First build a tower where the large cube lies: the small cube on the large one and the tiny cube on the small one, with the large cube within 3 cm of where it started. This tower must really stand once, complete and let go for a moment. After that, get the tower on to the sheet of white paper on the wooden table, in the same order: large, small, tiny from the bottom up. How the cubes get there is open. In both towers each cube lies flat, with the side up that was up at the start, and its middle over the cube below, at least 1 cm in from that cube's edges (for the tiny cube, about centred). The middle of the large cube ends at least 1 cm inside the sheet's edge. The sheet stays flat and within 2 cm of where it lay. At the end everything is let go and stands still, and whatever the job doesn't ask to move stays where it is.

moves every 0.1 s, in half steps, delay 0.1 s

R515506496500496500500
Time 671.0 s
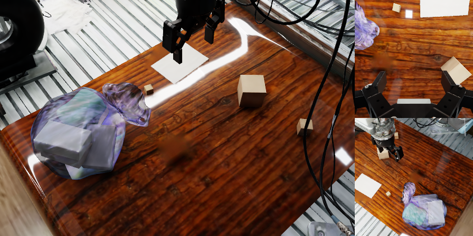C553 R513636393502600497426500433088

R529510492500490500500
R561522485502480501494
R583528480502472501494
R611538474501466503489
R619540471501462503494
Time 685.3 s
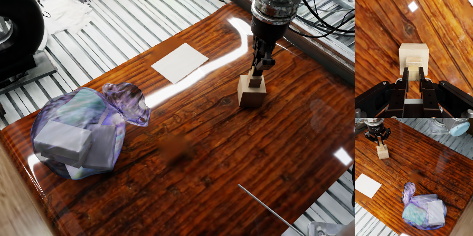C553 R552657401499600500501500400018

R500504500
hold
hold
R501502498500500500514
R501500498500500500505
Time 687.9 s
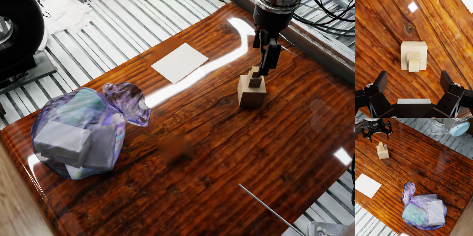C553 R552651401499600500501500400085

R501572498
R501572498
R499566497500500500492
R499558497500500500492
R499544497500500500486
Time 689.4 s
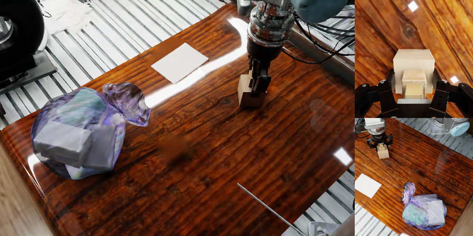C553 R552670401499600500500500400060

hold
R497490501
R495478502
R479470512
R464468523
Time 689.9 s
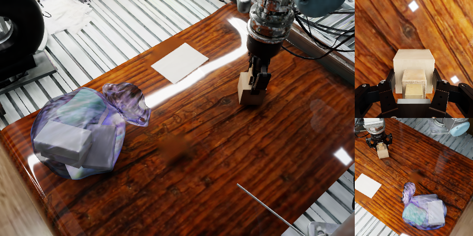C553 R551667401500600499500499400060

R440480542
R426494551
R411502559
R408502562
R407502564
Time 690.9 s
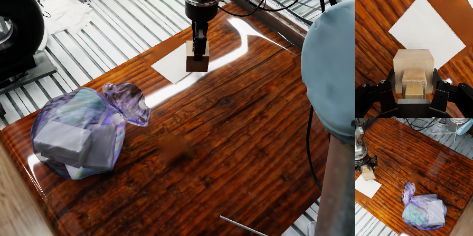C553 R514665427500600500501500400060

R452518530
R467518522
R485514508
R494506504
hold
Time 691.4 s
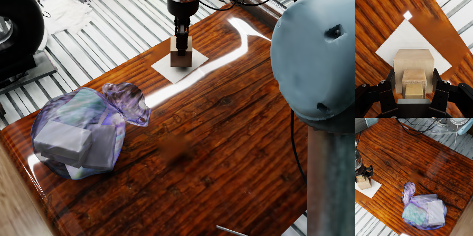C553 R507667432500600499501499400060

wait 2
R498506499
R498512499
R498516499
R500516500
R500516500
R501514498
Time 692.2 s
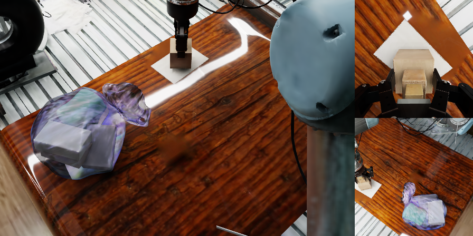C553 R507669432500600500500500400060

R501512498
R501506498
hold
hold
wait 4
R500502500500500500514
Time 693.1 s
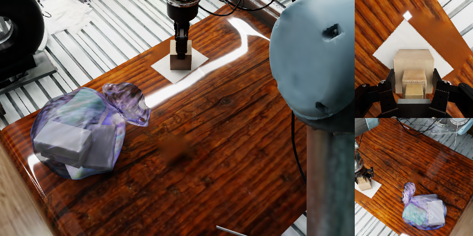C553 R507670432500600500500500400060

R500502500500500500505
R500500500500500500518
R500500500500500500513
R500484500500500500519
R500470500500500500508
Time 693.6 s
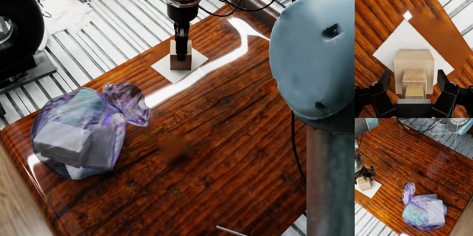C553 R507671432500600499500499400078

R499444502502500501508
R498426504
R498414504
R499414502
R502412496
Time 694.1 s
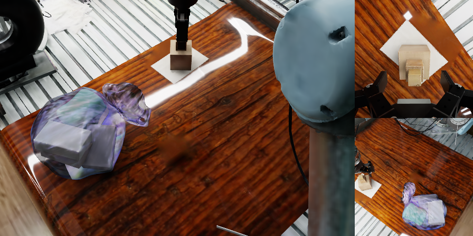C553 R507658432500600499500499400086

R505410494
R517412475
R526416459
R528436456
R523456467
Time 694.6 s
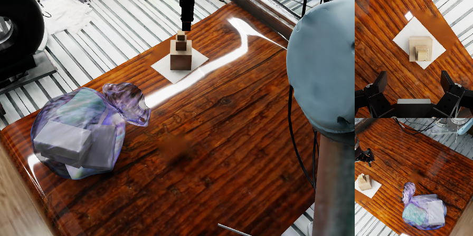C553 R510639425500600500500500400086

R512478484
R505488494
R500496500
R502496501
R502496501
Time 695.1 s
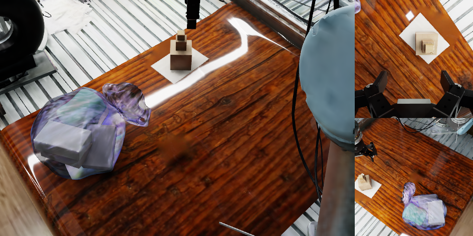C553 R512636423500600500500500400086

R500496500
R500496500
hold
hold
hold
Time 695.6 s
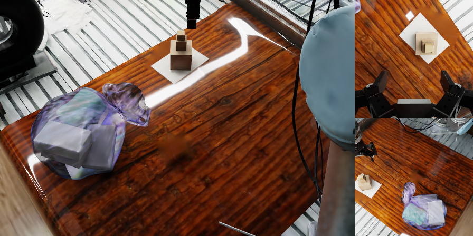C553 R512636423500600500500500400086

hold
hold
hold
hold
hold
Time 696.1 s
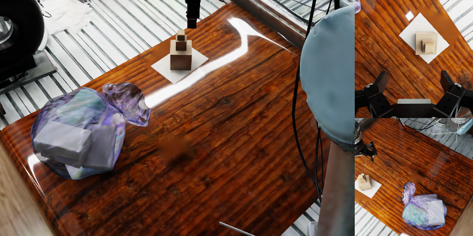C553 R512636423499600500500500400086

done
